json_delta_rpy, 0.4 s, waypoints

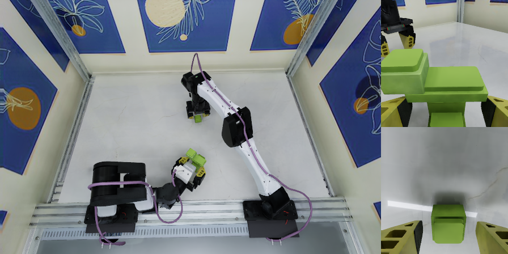R 436 -43 26, 0 -1 -100, 15 -99 1, 49. L 167 -21 90, 80 -59 -12, -60 -80 -1, 63. Camera -112 -6 851, 51 0 -86, -2 -100 -1

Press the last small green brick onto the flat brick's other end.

{"right": {"position": {"x": -2.6, "y": -1.5, "z": -4.8}, "rotation": {"roll": -0.5, "pitch": 0.9, "yaw": 0.0}, "grip": 0.19}, "left": {"position": {"x": 0.0, "y": 0.1, "z": -0.2}, "grip": 0.59}}
